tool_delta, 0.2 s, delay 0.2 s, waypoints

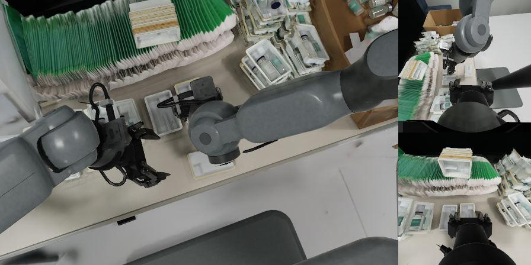R -14 1316 433, -16 86 48, 94 0 33, 64. L -71 1167 263, 48 87 13, 27 0 -96, 75. Camera 1336, 0 97 26, 100 0 0

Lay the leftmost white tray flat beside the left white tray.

R504501475500501500501 L500500505500500500501
